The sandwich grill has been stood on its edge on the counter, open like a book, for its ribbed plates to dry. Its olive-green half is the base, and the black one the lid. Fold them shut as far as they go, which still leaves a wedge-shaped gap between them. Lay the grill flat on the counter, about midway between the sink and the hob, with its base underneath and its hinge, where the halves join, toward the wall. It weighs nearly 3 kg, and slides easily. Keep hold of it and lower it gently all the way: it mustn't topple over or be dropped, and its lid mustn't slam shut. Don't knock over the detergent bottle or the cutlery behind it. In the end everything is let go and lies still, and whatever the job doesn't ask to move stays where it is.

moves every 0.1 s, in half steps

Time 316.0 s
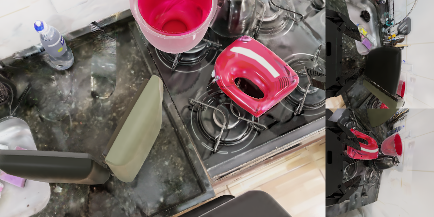C573 R590722353442559557571501571095e601712244 L424724248490560580599496515095e484682134

R493498496500498500489 L501490503499506502500
R488496492500496500489 L501482503497510501500
R474494483500494500479e528490480 L502462507494520504500e424476481
R466494476498492499483e536486474 L501446511493530508500e397470481
R456492462497486495478 L499436510487538513495
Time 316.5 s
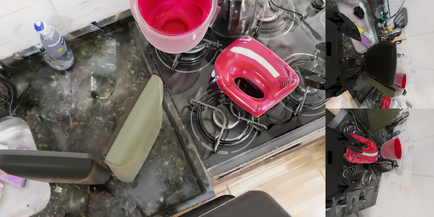C573 R585720350440559554568502573076e605710241 L425717250501562578600498501095e471678131

R444488459499484496485 L499430515487542513495
R431484452499482497479 L496426524491544514495
R424484448499480497485e533484477 L496432526489544513500
R421482447499478497479e538482481 L498438527489544513500e369438539
R424484442497478495485 L499442529489544513500e379430547
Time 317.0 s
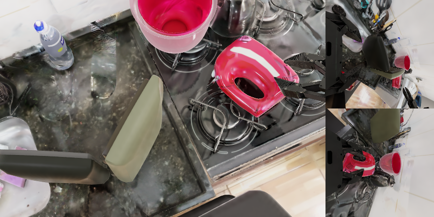C573 R568716338434561544556501583049e610708236 L427701255524571566592505461090e438669138

R421486445499478496483 L501452530488544511500
R423490447501478496489 L502456532488544511500
R424498450499480497487 L501462534488544511495
R425502452499482497491e516492508 L503466535486544510495
R425510454499480497487e516492508 L505474537486542510494
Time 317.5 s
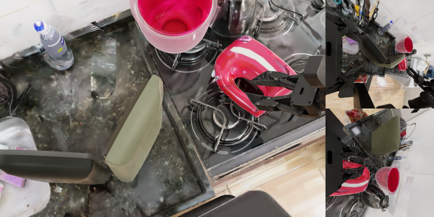C573 R549714326429563532541500591028e613706236 L429690262540580544569506428087e414653154

R425518452499480496491 L504478539489544509500
R426526457499480497487 L504484539489544509500
R426528457499480497491 L503490541486542510500
R429532460499482497490 L505496542486544510500
R427530459499482497493 L505500542487544508500
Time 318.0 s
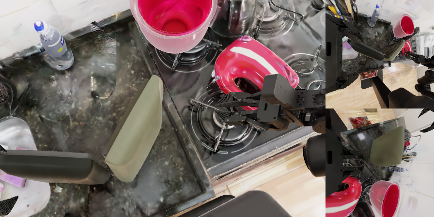C573 R529721314426565518524500597011e614706239 L431685273545588515530501405083e402638179

R427532459499480497488 L505506542487542508495
R429530460499480497491 L505510542486542510495
R436528464501484498500 L503514535489538509500
R441524468501486498500 L502514532489534507500
R452520474499488497500 L499512521492522504500
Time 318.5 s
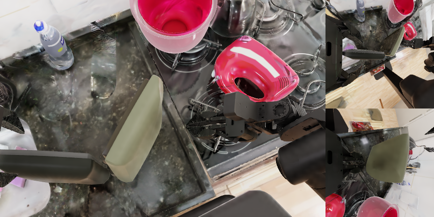C573 R513728305426566507510500600000e612707244 L432687282539592492496493400079e400630201

R460516481499490497500 L501510515495514503500
R472510489500492500500e484508505 L498506506497506501500
R482508492e486506498 L499504504e504484508
R491504495 Le502486501
R497502497
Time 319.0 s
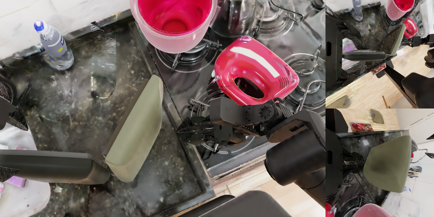C573 R508730303426567504506500600000e609709246 L432689283538592489492491401079e401628205

hold
hold
hold
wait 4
L502504492500498500500
L505510485502496501500
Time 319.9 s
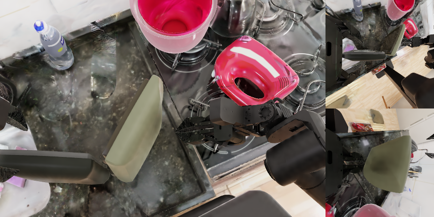C573 R508730303426567504505500600000e609709246 L433689283538592490493492401079e401629204

L511528480502496501495
L515542480501496498495
L521554482499498497492
L524560485498498499494
L522548490
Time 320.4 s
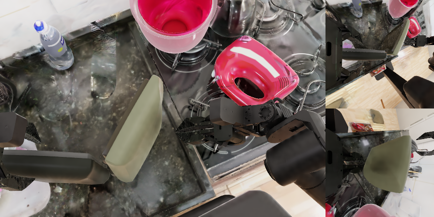C573 R508730303426567504505500600000e609709246 L437700280539592492496493400071e400632200

L516536490
L508518494500500500460
L504508495500500500460
L501502498500500500460
L501502498500500500460
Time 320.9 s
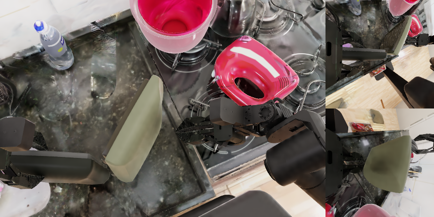C573 R508730303426567504505500600000e609709246 L438703279539592492496493400052e400633200

L501502498500500500460
L501502498500500500460
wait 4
R497500501 L499502502498504499490
R493500502 L501502504
R485498506 L499502508500512500490
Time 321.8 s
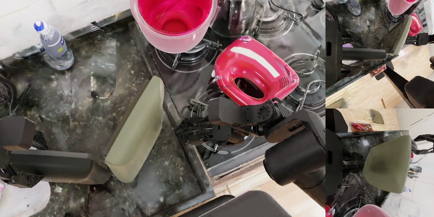C573 R507730303425567504505500600000e609709247 L438703280539592491494493400052e400633201

R480498508 L500502513500518500490
R473498510 L501502517500520500490
R472498510502498501500 L501502517498522499490
R479496508 L502502513498516499490
R479498512503498499500 L504502514500516500490
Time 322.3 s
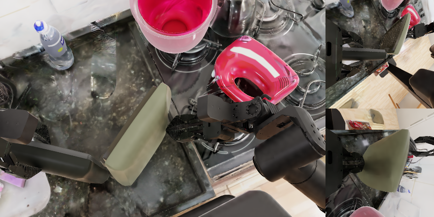C573 R502731304426567503504500600000e605710251 L438703283537592485478492403052e401632208

R475498513503496499500 L505502518500522500490
R475496511 L505500518500520500490
R475498511502492501500 L506500521500522500490
R473500512504488501500 L507500523501528498490
R482498511504490501500 L508500520501520498490e515484543
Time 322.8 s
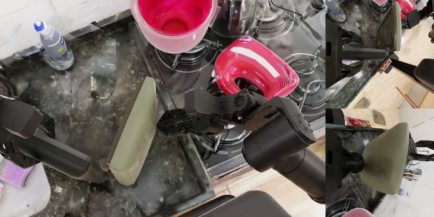C573 R496731307426567500499498600000e601710258 L438703287532592477457492410052e404631219

R482500511502490501500 L510500520501518498490e516482541
R477502511504486501500 L508500521500524500490
R482500511504488501500 L508500520500518500490
R482500509504490499500 L510500516500516500490
R475500511504488499500 L511500516501518498490
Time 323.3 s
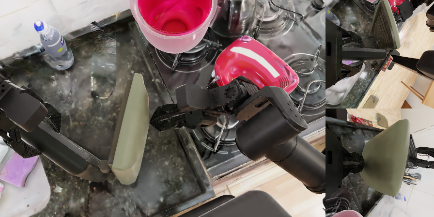C573 R491732310426567495489495599000e599710263 L439703291527592472442492419052e407630228

R473500510504486501500 L511500516501518498490
R473500510504486501500 L512500514499516497490e522484537
R473500510504486501500 L512500514498516499490e524480537
R472498510504484501500 L510500514499516502490
R479498506502490501500 L507500511500508500490
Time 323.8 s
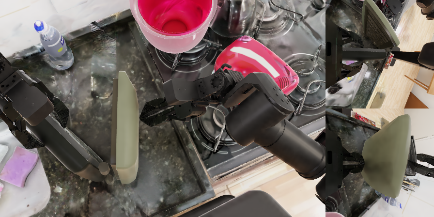C573 R485733312426567488477492597000e595708270 L441703294523592468431491428052e412628237

R479498506504492501500 L506500508500506500490
R475500506503488503500 L508500507500506500490e515484518
R470500507503486503500 L510500508500508500490e520480521
R479500508503490503500 L506500506
R477498507503492505500 L506500506
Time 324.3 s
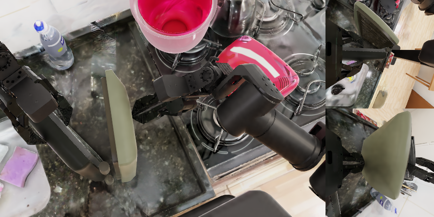C573 R480733314426566484469489595000e592707274 L442703296521592466428491431052e415626240

R475500506502490507500 L507500504498502499490
R470502507503488509500 L509500505e516484516
R481502506502492507500 L507500504e517480514
R484502505503494505500 L505500504499500502490
R479500506504492508500 L507500504497500503490
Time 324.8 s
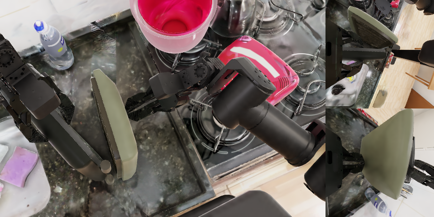C573 R474734316424561479462484591000e589707276 L443703297520592465428490432053e417623243

R476500503501492509500 L507500504
R479500501500494506500 L507500504
R480498502502494507500e497492516 L505500504497500501490e515486513
R482500503502494507500e500490519 L506500506e520482517
R487502502503492505500 L506500506499500504490
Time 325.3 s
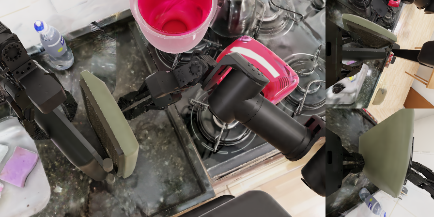C573 R469734316421556475458480589000e587706278 L445703298518591463428487432052e420621245

R489502503503494505500 L505500504
R487500500501496504500 L505500504497500501490
R490500499 L505500504
R490498499501496503500 L505500504
R490498499501494504500 L505500504497500501490e517486512
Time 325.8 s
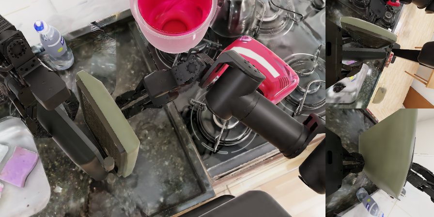C573 R468735317420554474456478587000e586706279 L445703298517591462428485432052e422621247

R488500498501496504500 L507500504e520484515
R488500498501496504500e502492513 L507500504499500504490
R489500496501496504500e501492515 L507500504
R494500498501494503500 L507500504497500501490
R494500500501496503500 L507500504
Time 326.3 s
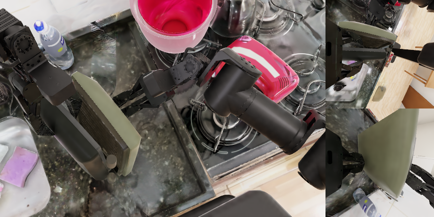C573 R465735316419551471454476585000e585704282 L446702300515591461429483432052e426619250

R490500499503496505500 L508500507497500503490
R488500498503494505500 L508498507e520494515
R490500497501496504500 L509498505497502501490
R492498498 L505500504497502501490
R492498498499496504500e500492513 L507500504
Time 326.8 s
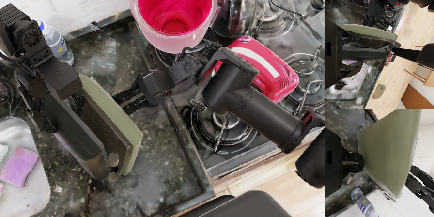C573 R463736317418549469453473584000e584704282 L448702301513590459429480433052e429618252

R492498498e501490515 L505500504
L504500501
L504500501
L504500501e507494504
L504500501e507494504
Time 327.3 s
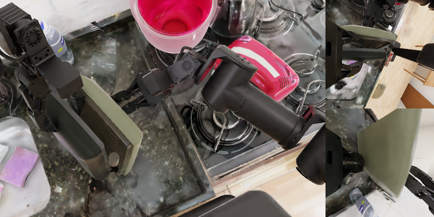C573 R463736317418548468452473584000e584703284 L448702301513590458429479433052e429618253

hold
hold
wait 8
R511494499 L504500499500496500490
R521488501 L504500499500492500490
R518492502 L504500499
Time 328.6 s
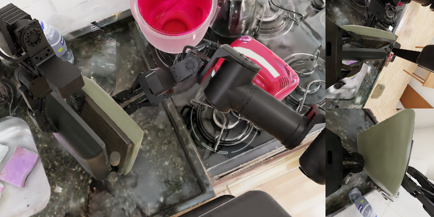C573 R464733316418547468451473583000e586703284 L448702301514590459431479431052e429617252

R523496507 L504500499500494500490
R529496509 L505500497500492500490
R534496513 L504500495501490498490
R535498514 L504500495501490498490
R535496514 L505500497500492500490
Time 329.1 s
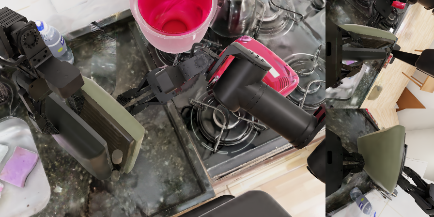C573 R469730316418547467451472583000e590702284 L448702300516590460435479427052e429615251

R532498512 L505500497500492500490
R532498512501504496500 L505500497500490500490
R534498511499506496500 L504500495501488498490
R534496511499506496500 L504500495501488498490
R534496511500506494500 L504500495498488499490
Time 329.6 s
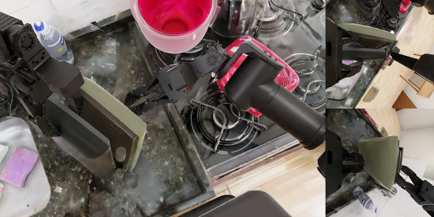C573 R475726316418547468452473584000e596702283 L449702299520590462442479421053e427613249

R536496512500506494500 L505500497498488499490
R537494510501504496500 L503500497500488500490
R530498510 L501500496500490500490
R530498510499506496500 L501500496500490500490
R533496509498508493500 L502500494500488500490
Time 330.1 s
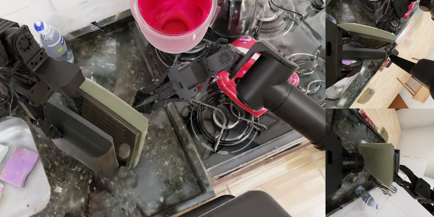C573 R482723316418548470454474585000e602701281 L450702299524590463449479416053e427611247

R535494509500510494500 L502500494500488500490
R533494509500510494500 L502500494500488500490
R534496507500508494500 L502500494500488500490
R533494509499508496500 L501500496500488500490
R535494509499510496500 L501500496500488500490
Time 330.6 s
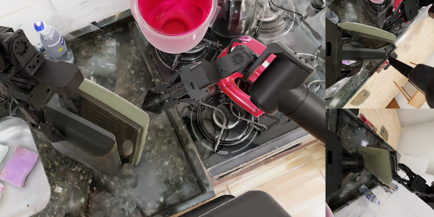C573 R488719316417550474458476587000e608699279 L451702298527590466458479412053e426608244

R535494509498510493500 L503500497500488500490
R534494507498508493500 L501500496500488500490
R533492509500508494500e518498485 L502500494499488502490
R535494507500510494500e518500483 L502498494499486502490
R534492507499510496500 L502498494498488499490
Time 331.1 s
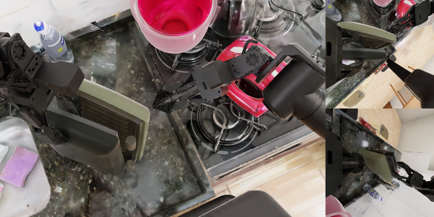C573 R494715315417552478462478590000e612698276 L452702297530590469467479408053e425606242

R534494507499510496500 L501500496498488499490
R533494509500510494500 L501500496500488500490
R525498508500506494500 L499498496499492502490
R524496510499506496500 L499498496500492500490
R529494509497508495500 L501498496500490500490
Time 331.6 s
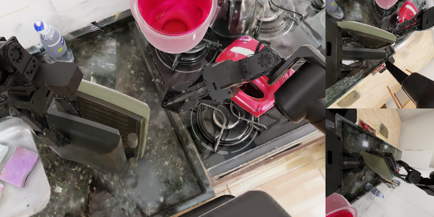C573 R499712315418553481466480592000e616697274 L452702296533590472475479405053e425604240

R534492507500510494500 L501498496500488500490
R534492507500510494500 L503498497499488502490
R534492507500510494500 L501498496499488502490
R535492509500510494500 L501498496500488500490
R534492507499508496500 L501498496500486500490
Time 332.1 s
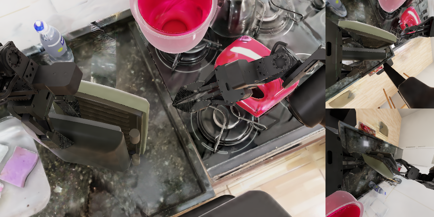C573 R506709314418555485470482594000e621695272 L453702296536590475485479403053e424602237

R525498508499506496500 L501498498500492500490
R525500508497508495500 L501498498500492500490
R529494507497508495500 L501498498500488500490
R534490507500508494500 L501498496500486500490
R534490507500510494500 L501498496499486502490
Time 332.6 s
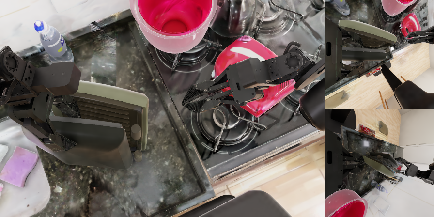C573 R510706314419557487474484595000e623694270 L454702295538590478492480402053e424601235

R534490507500510494500 L503498497497486501490
R534492507499510496500 L501498496498486499490e492498487
R525496508499506496500 L499498497500492500490e489502488
R525496506499506496500 L503498497500482500490
R529492507499508496500 L509496497499470502490
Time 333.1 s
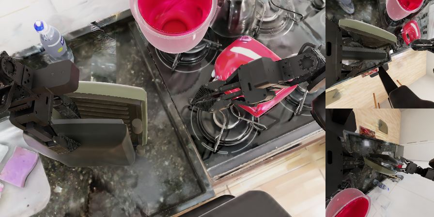C573 R516703313419558491478485596000e626693268 L455702295541590484507479403053e423599232

R527494509499508496500 L506496496499476502490
R516500508499506496500 L506496494499474502490
R510504508 L510496495500464500490
R508504509 L512496496500460500490
R510504509 L512496496500460500490
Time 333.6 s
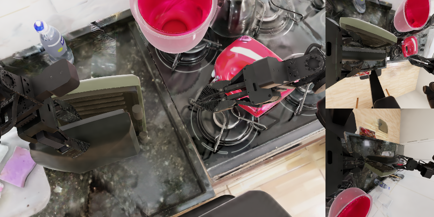C573 R518702313420559492480486597000e627692267 L459702295544590497536479409053e423595227

R508504509 L511494497500462500490
R508504509 L511494497499462502490e494494475
R506504508 L511494499499462502490e493496477
R504502506 L514494502500462500490
R503502503 L515492505501462498490
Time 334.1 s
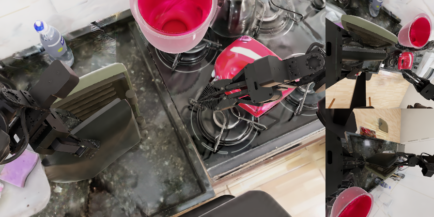C573 R519702314420560493481486597000e627692267 L462703295542590512566479428053e422593221

L513492504500462500490
L513492504500462500490
L513492506500462500490
L512492508500462500490
L511492510500462500490
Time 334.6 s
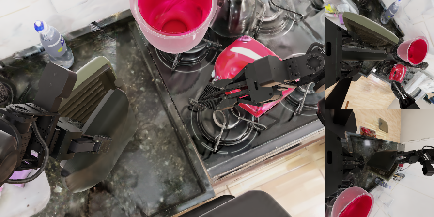C573 R519702314420560493481486597000e627692267 L465703296536590524586479453053e423591219

L513490511501462498490e497498489
L513490513503464499490e496500488
L512490514503464499490
L512492514503466499490
L509492511503478499490
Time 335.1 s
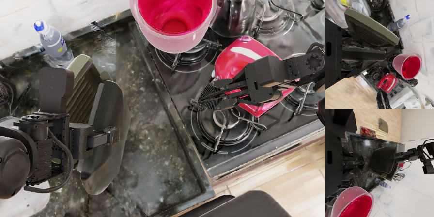C573 R519702314420560493481486597000e627692267 L467703299524590535597479486053e423590218

L508490509503480499490
L509490511501476498490
L508492513501476498490
L508492513503476499490
L509492511503476499490
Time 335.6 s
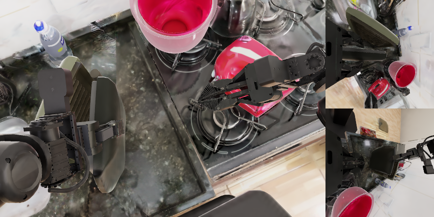C573 R519702314420560493481486597000e627692267 L467702301516590540598480507053e425589218

L509492511503478499490e489510501
L510492509503486499490e484516499
L509492511501484498490
L508492513501480498490
L508492513503478499490e485518506
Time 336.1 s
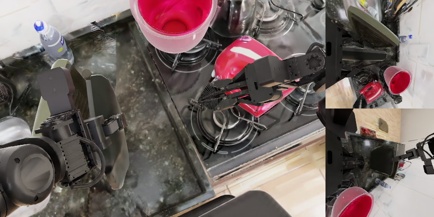C573 R519702314420560493481486597000e627692267 L468702303508591542595480524053e423591220

L508492509503486499490e475528500
L509492511503486497490
L508492513503482497490
L508492509503488499490e479528506
L508492507501492498490e470540501
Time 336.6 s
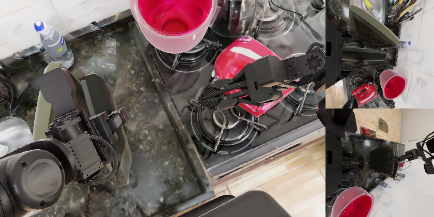C573 R519702314420560493481486597000e627692267 L468702304502590543591481537053e419596221

L508494507501492496490
L508494507503496497490
L506494506e492510499
L507494504e492510498
L507494504
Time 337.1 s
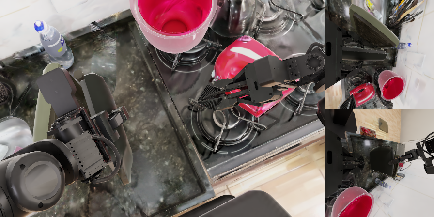C573 R519702314420560493481486597000e627692267 L468702304501590543590480539053e416600221

L507494504
L505494504
L503494503
L503494503
L501496503
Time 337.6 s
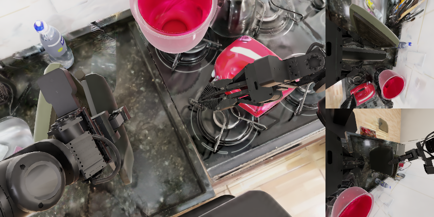C573 R519702314420560493481486597000e627692267 L469702304502590543590479539053e416600221

L501496504
L499496504
L499496504
L499496504
L499496504
L499496504
L499498504
L499498504
L497498503
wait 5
L496500501
L491500503
L481500506e476530490
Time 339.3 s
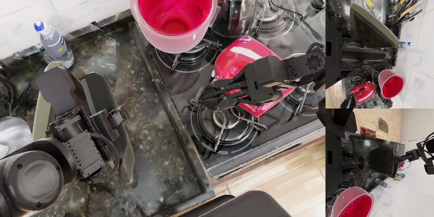C573 R519702314420560493481486597000e627692267 L468701305502590544590479538052e415601220

L470502507e471540486
L467506504
L466508501
L463510498
L459510497e478530482
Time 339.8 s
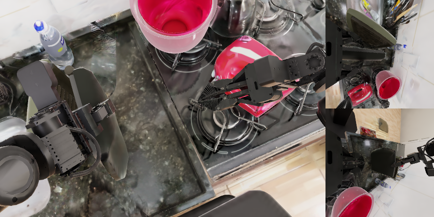C573 R519702314420560493481486597000e627692267 L462700308503589545590478537052e411606217

L460510493e477534482
L467512491
L472512489
L470512488
L478512489
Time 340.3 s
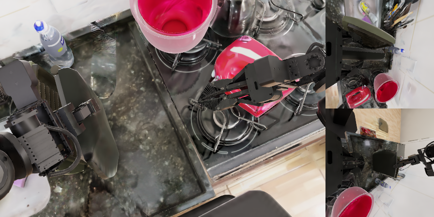C573 R519702314420560493481486597000e627692267 L453700308503589545590478538051e407611212

L481512487e490518491
L483512486e489520490
L485512489
L489510490
L489510488
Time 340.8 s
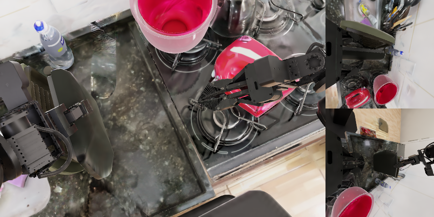C573 R519702314420560493481486597000e627692267 L449700308503589545590478538051e406614210

L489510490
L489510490
L490510491
L490510491
L495508490e495514496
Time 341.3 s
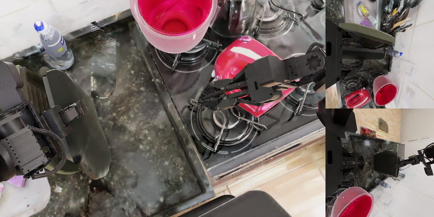C573 R519702314420560493481486597000e627692267 L447700307502589545590478538051e405614208

L497508491e494512498
L501508492
L501510492
L501510492
L502508492
L502508492
L502508494
L502508494
L502506494
L502506494
L502506494
L499506496
L499506496
L501506496
L501506496
L499504496
L499504496
L501506496
L501506496
L499504496498500499514
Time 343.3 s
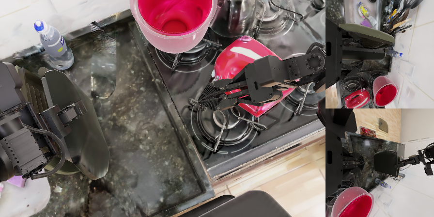C573 R519702314420560493481486597000e627692267 L447700307502589545590479539051e405616208

L499504496498500499508
L499504496498500499506
hold
hold
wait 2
L503500499499504502500
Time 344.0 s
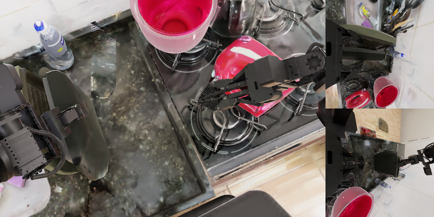C573 R519702314420560493481486597000e627692267 L447701306502590543590479539058e405616208

L506502496499506502500
L505502497499504502460
L503500499499502502460
L501502496499502502460
L501502496500502500460
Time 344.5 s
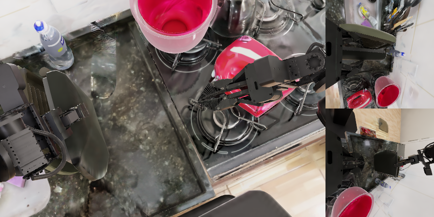C573 R519702314420560493481486597000e627692267 L448701306503590543591480536052e405615209

L501500498500500500460
hold
hold
hold
hold
L493500496
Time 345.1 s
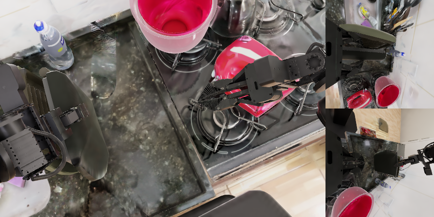C573 R519702314420560493481486597000e627692267 L447701306503590543591480537052e405616207

L487500494501500496490
L470498490503500490490
L456496488505498485490
L446494484509496480490
L445494482509496478490
